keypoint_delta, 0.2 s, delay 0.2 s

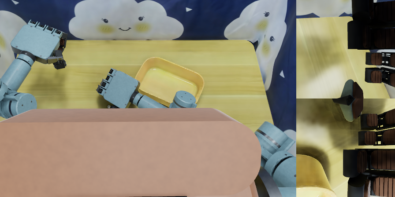R -116 831 425, 13 94 31, 58 18 -79, 8, tips -70 -82 99, -69 -100 105, -45 -105 100, -14 -82 62, 5 -92 52. L -292 679 497, -15 99 2, -10 -4 99, 21, tips -72 82 101, -70 109 105, -48 122 106, -12 82 60, 8 91 52. Camera 846, 1 90 44, 100 -1 0

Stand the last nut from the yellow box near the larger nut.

R500502500502502496497500503t500500500i500500500m500500500r500500500l500500500 L500500500499500505500500496t500500500i500499500m500500500r500500501l500500500
